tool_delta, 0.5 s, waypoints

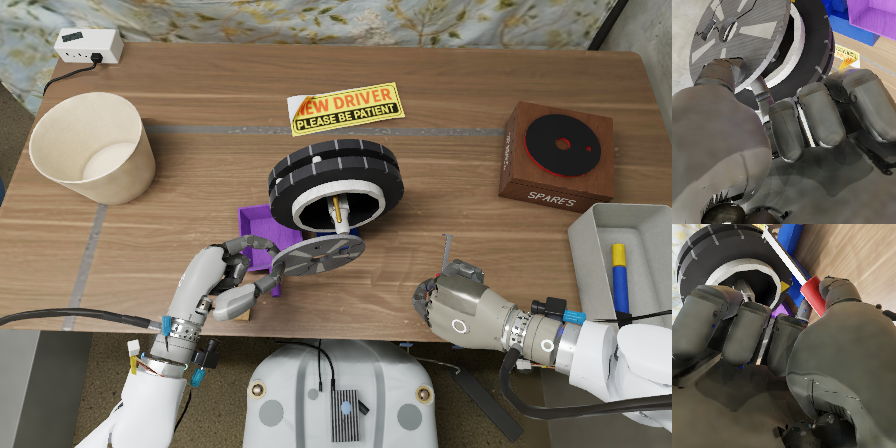R 164 656 190, 6 67 74, 99 8 -15, 17, tips -33 -159 232, -31 -185 232, -9 -152 134, 12 -153 130, 32 -156 123. L -86 616 219, 85 41 34, -36 -2 93, 5, tips -47 160 223, -48 174 224, -23 155 128, -2 156 126, 18 165 120. Camera 823, 0 91 41, 100 0 0

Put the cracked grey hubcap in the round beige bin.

R500500500500500500483t500500500i500500500 L504569351474540502495t500500500i500500500
